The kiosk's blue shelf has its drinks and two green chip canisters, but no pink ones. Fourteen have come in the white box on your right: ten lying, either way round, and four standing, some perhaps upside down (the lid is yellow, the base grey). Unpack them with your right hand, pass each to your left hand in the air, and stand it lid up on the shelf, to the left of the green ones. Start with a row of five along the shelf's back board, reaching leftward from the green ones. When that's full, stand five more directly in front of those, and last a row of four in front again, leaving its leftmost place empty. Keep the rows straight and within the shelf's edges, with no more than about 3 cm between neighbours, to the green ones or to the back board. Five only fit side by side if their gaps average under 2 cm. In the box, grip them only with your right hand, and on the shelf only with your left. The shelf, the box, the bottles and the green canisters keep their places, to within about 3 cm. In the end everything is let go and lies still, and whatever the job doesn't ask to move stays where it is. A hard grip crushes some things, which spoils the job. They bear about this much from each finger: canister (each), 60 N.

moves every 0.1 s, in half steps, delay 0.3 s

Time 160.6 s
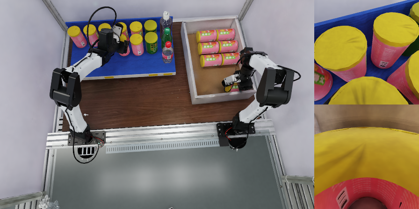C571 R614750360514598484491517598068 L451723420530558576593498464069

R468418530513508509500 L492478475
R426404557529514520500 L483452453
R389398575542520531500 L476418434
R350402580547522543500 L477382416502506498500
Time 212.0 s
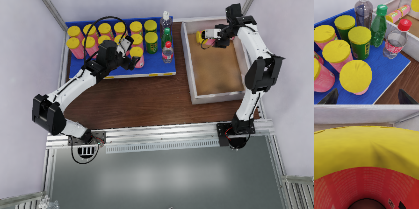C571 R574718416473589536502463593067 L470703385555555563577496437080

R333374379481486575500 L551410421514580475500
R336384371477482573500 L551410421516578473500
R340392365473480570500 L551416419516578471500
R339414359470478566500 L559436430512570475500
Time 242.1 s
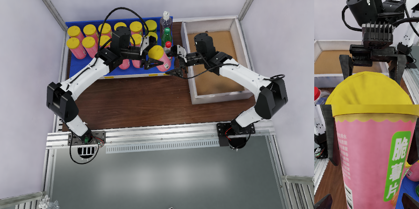C571 R511691365406534502502499600089 L503680367596526503504496400068

R580486473490488497500 L324524549482440525490
R542490473490488499500 L319540540478436527490
R520486475494490502500 L316544532478434527490
R505482478498490502500 L311550516476430525490
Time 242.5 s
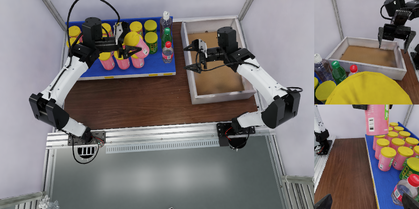C571 R530684366406533506505496600089 L477670378592527527529498404068

R503480484500492504500 L311554504476430525490
R503478488500494504500 L314564492474428524490
R501478490500496506500 L315572486472428522490
R501480492 L321600482471428520490
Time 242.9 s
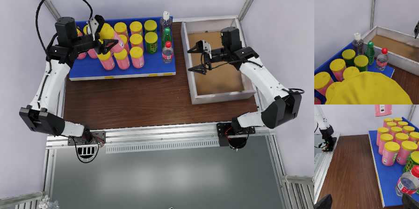C571 R534685365407535502502500600089 L450670385575536555560496420068

R502484496 L329620481469428518490
R502490500 L368658497471438516490
R502496502 L401682518475448512490
L446680537485466509490
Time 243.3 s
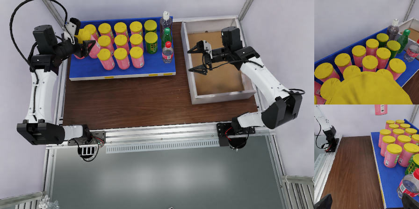C571 R534684363406534500500499600089 L422675385548546575585497447068

R500504500 L471662550493478508490
R500504502 L485614553504486506490
L497578548508492507490
R500504502 L502538530510496505490
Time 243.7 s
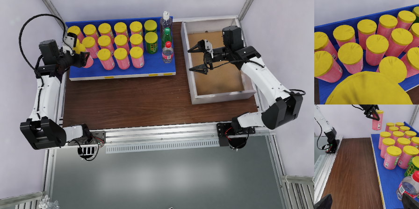C571 R534682363405533500500499600089 L409698385529558576594495467068

R500504502 L503516516508498505490
L502512504504498504490
L502520496
L502524494
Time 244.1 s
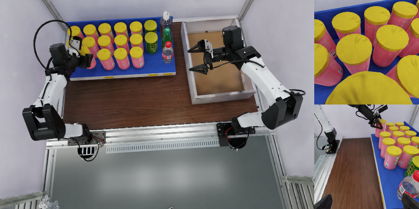C571 R534682363405533500500499600089 L407712393524558578596497472068

L503526492
L503524492
L502518494
L500508496
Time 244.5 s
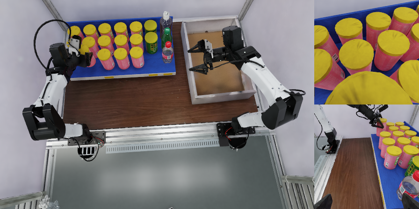C571 R534682363405533500500500600089 L407712394523556579596498473068

hold
hold
hold
hold
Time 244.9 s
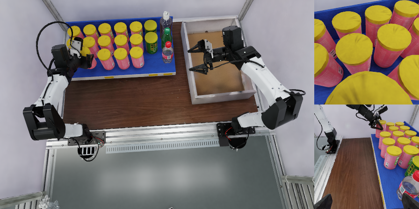C571 R534682363405533500500500600089 L407714393523558578596498473068

L504516506
L507534512
L509546519
L509552521
L505538518
L501524516
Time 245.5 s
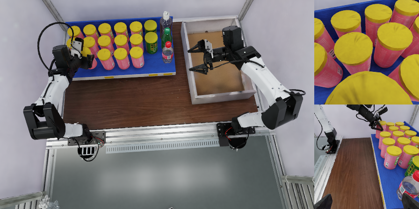C571 R534682363405533500500500600089 L408717393523558578596499473068

L501512512506498498490
L501508510
L502504506
L500502506
